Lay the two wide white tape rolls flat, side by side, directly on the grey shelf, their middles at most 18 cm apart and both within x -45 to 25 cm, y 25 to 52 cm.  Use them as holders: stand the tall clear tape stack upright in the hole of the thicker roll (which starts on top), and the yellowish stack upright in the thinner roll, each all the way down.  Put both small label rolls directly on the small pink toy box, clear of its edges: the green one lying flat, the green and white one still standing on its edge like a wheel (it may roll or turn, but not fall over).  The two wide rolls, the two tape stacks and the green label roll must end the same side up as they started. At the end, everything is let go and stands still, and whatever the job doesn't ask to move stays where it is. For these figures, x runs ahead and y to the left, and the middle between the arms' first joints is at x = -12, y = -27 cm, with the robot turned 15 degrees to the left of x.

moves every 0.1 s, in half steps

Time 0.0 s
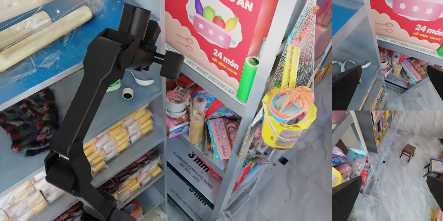C552 R633649339535568565587502451087 L493644407533564569590501456086

L504514506502502504460
L510528510504504506460
L519552517507508512460
L523564523509510514479
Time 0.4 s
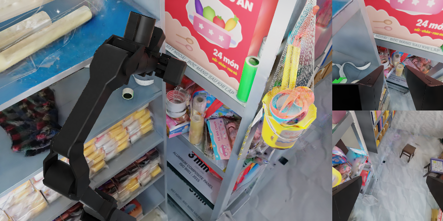C552 R633649339535568565587502451086 L496652410532564570588506453028

L527580529511512518500
L531588531513514519500
L534598535513516523500
L534602537513516523500
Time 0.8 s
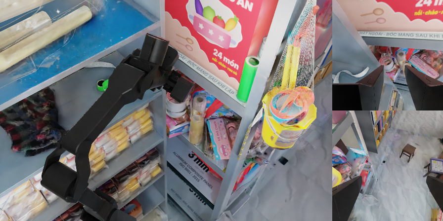C552 R633649339535568565587502451086 L502670416531563571581522445027

L538610540515516525500
L542618544515518527500
L540620544515518529500
L540618544517516527500
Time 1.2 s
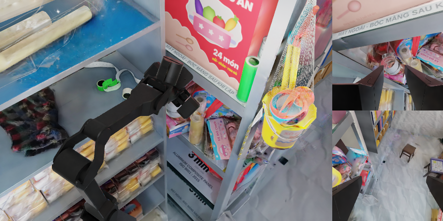C552 R633649339535568565587502451086 L510694424529561574567542439027

L540620544515516527500
L540618544515516529500
L538612544515516529500
L534610545513514527500
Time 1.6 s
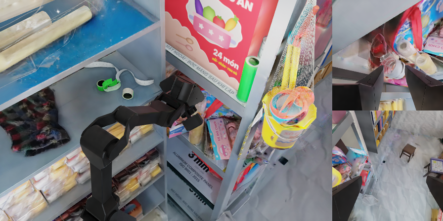C552 R633649339535568565587502451086 L517718433527558577549560437027

L530600545511512524500
L528594545509512524500
L522586549507510522500
L516580553505510520500
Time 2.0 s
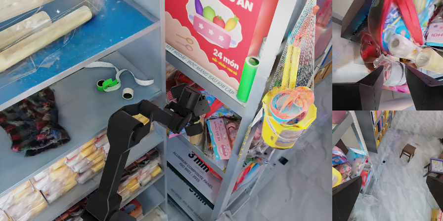C552 R633649339535568565587502451086 L522737442524558578533570437027

L501574560501506516500
L493566564499502514500
L480558557494498508500
L470554549492496504500
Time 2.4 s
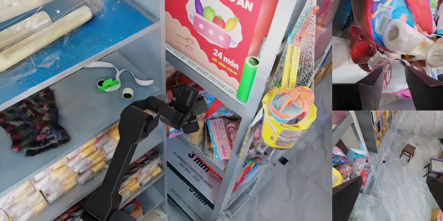C552 R633649339535568565587502451086 L520750453520561576527571436027

L474538535494496502500
L479526523496496500500
L492512510
L498504504
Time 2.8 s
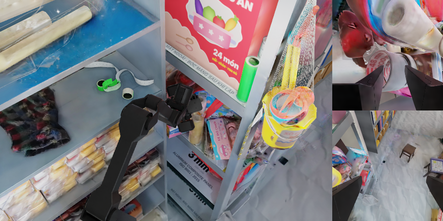C552 R633649339535568565587502451086 L516755457518563575528570434027

hold
hold
hold
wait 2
L492512508498496500500
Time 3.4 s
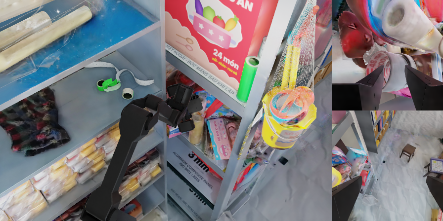C552 R633649339535568565587502451086 L516755457518563575528570434027

L485522519496490498500
L485534525492488496500
L487540525486490497500
L493534518486494499500
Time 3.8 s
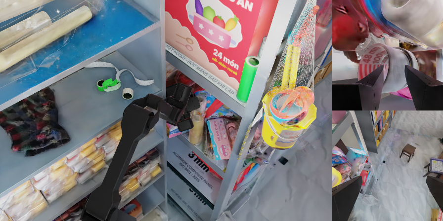C552 R633649339535568565587502451086 L513762462514568572534564432027

L499524514490496498500
L502516508492498500500
L500512506494498500500
L500506502496498500472
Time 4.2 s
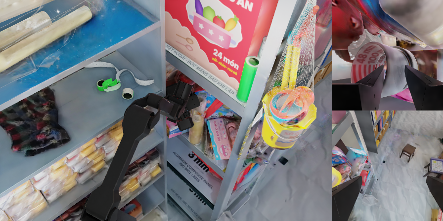C552 R633649339535568565587502451086 L514764463513572569536561429021

L502502500500500500472
L500504498500500500485
L500502500500500500494
L500498502500500500494
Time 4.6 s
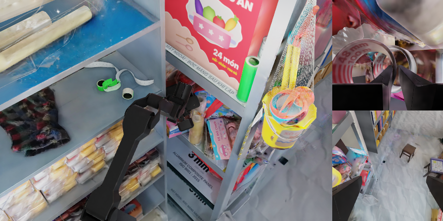C552 R633649339535568565587502451086 L514765463513572568536560429006

L502500500500500500494
hold
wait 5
L502488490504504502494
L499476480508508506494
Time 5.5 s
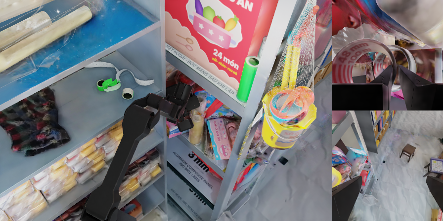C552 R633649339535568565587502451086 L513764462513571569535562429006

L502460464510512510494
L506448456513516513494
L514442453511514514494
L516442453507512512494
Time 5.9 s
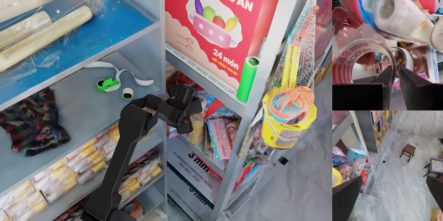C552 R633649339535568565587502451086 L515754454515567572522569431006

L518444451502506508494
L518448447500504506494
L519448435
L517446429500500498494
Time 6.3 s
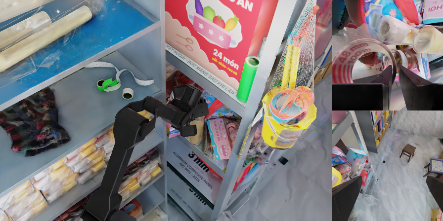C552 R633649339535568565587502451086 L518744444514567573517570431006

L513442423498496494494
L510442419496494494494
L497440422494492492494
L483440427494490490494
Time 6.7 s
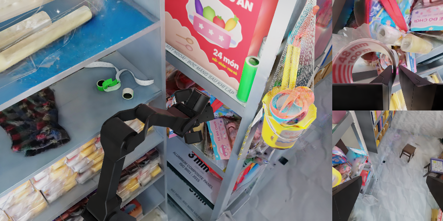C552 R633649339535568565587502451086 L520730427514569571524568430006

L465440433493486488494
L453442438493482488494
L439442445491480488494
L432442453493478488494
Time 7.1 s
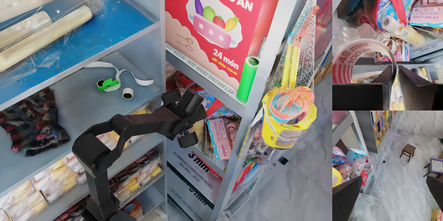C552 R633649339535568565587502451086 L510718415511571570537562431006

L414446460493472486494
L402448464493466484494
L391450469493460484494
L387450473495458484494
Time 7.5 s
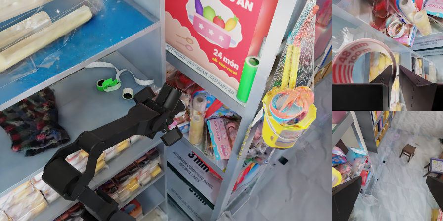C552 R633649339535568565587502451086 L490707408501573568559554441006

L385458479497456484494
L387464483497454486494
L387470487499452486494
L387476489499452488494
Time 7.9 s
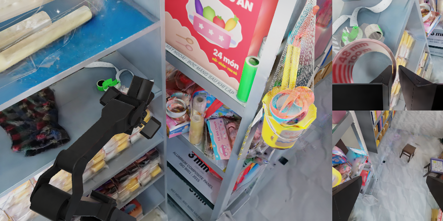C552 R633649339535568565587502451086 L471701406488574566578548460006

L398488493501454488494
L408496494502458490494
L424506497502466492494
L438512497500474492494
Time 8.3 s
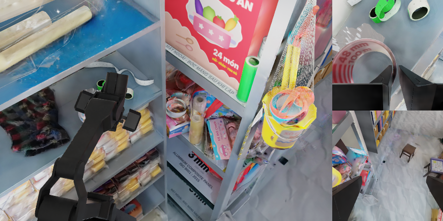C552 R633649339535568565587502451086 L451700405473575560590542487006

L454516498500480494494
L464514498500484496494
L472512499500488498494
L478510499500490498494
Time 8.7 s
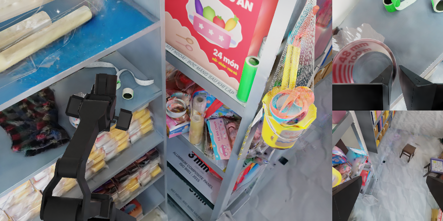C552 R633649339535568565587502451086 L444702404469576557592540497006

L484508501500492498494
L488506501502494498494
L494504500
hold
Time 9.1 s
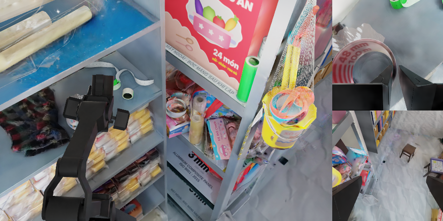C552 R633649339535568565587502451086 L442703405468576557592539500006

hold
hold
L500500500500500500540
L498500500500500500540
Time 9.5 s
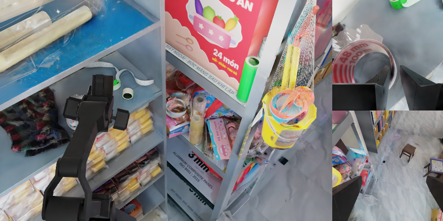C552 R633649339535568565587502451086 L442703405468576557592539500024

L500500500500500500534
L500500500500500500512
hold
hold
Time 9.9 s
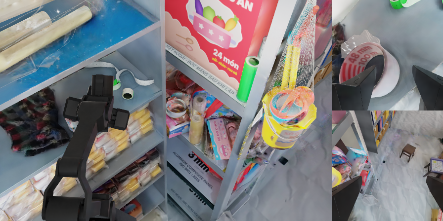C552 R633649339535568565587502451086 L442703405468576557592539500047

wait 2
L506486492500504502500
L511472483500510504500
L529468483500520508500
L541468486503526512500
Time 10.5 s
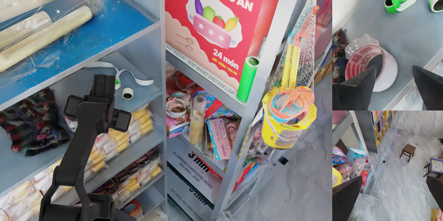C552 R633649339535568565587502451086 L445698402471575560590542492047

L568494501499536514478
L583518516497542514478
L599546530495546516492
L608560539497548516509
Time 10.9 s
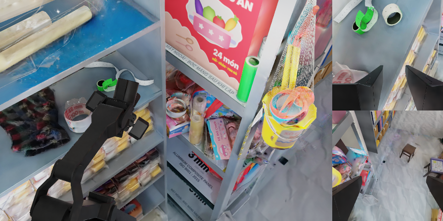C552 R633649339535568565587502451086 L463703405482573566579550465026

L612570543497548518500
L608572545497544518500
L606574549497542518500
L604576551497540518500
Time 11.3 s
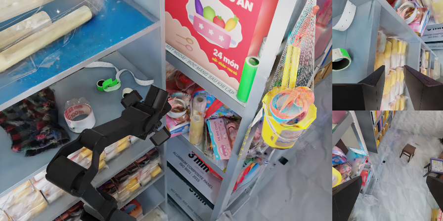C552 R633649339535568565587502451086 L484718414494574567558557442024

L601578556499540518500
L599578558501538518500
L595580560501538518500
L591578562501536516500
